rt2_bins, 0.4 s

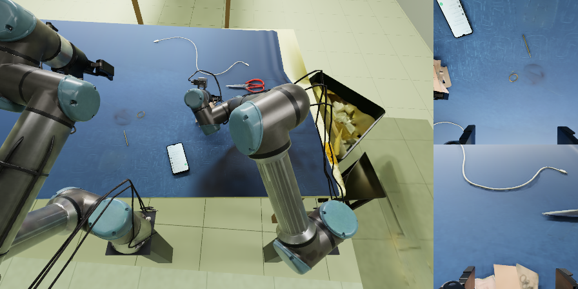R 648 65 54, 68 -17 -71, -16 -98 9, 87. L 377 403 426, 50 -2 -87, 0 100 -2, 88. Camera -178 38 921, 53 -1 -85, 0 -100 1

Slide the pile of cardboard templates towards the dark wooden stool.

0 109 138 123 117 120 142 0 128 128 128 128 128 128 0
